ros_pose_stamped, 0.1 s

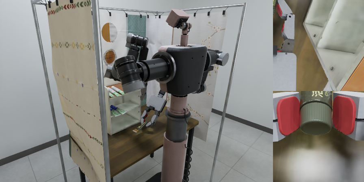R 301 5 55, -5 66 -75, 100 8 0, 23. L 329 85 337, 34 -9 -93, 89 34 30, 106. Camera -596 848 805, 72 -60 -34, -64 -77 0
right_pose: {position: {x: 0.3005, y: 0.0050, z: 0.0549}, orientation: {x: -0.636, y: -0.686, z: -0.241, w: 0.259}}
right_gripper: {position: 0.0230}
left_pose: {position: {x: 0.3292, y: 0.0848, z: 0.3368}, orientation: {x: 0.572, y: 0.800, z: 0.064, w: 0.170}}
left_gripper: {position: 0.1060}

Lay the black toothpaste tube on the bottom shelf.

right_pose: {position: {x: 0.3005, y: 0.0050, z: 0.0550}, orientation: {x: -0.636, y: -0.685, z: -0.242, w: 0.260}}
right_gripper: {position: 0.0220}
left_pose: {position: {x: 0.3399, y: 0.0866, z: 0.3408}, orientation: {x: 0.511, y: 0.839, z: 0.057, w: 0.177}}
left_gripper: {position: 0.1057}
